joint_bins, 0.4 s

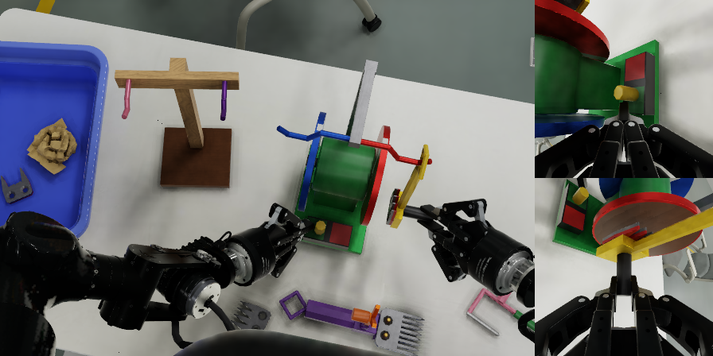R joints 27 -28 34 61 -16 20 -10, 416 -133 122, 51 64 -57, 71 5 70, 18. L joints -43 8 13 -65 -12 15 -24, 377 45 50, 66 -51 -55, -67 -6 -74, 0. Camera 78 32 1034, 35 9 -93, 25 -97 0

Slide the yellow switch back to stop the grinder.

129 134 127 125 126 125 130 0 128 128 128 128 128 128 128 0
